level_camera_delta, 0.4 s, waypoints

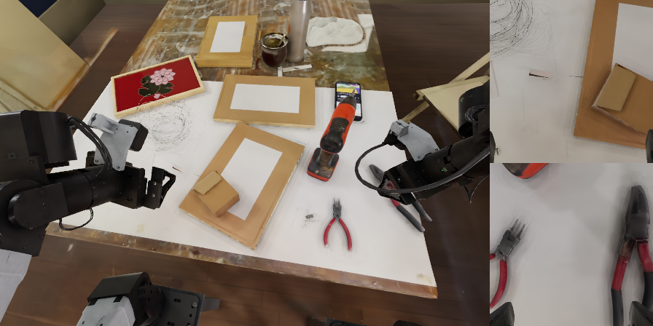R 283 447 208, -18 96 20, 90 8 42, 73. L -215 375 213, 21 77 60, 95 -2 -31, 98. Camera 568, -6 85 52, 100 7 0

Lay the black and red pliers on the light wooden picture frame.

R556518525492498488501 L498486505505497501501
